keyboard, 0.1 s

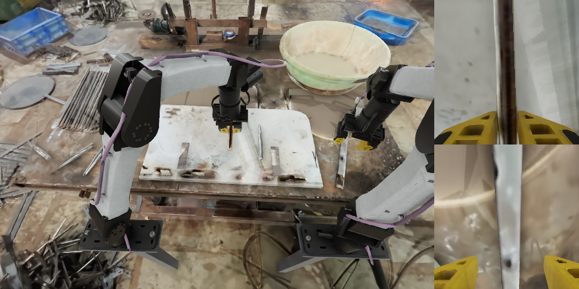R 394 559 386, 0 100 1, 92 0 -39, 53. L 25 538 432, 3 100 3, 100 -3 -7, 14. Camera 607, -3 82 57, 100 3 0

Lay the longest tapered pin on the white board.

R> f3 L> f1 x14
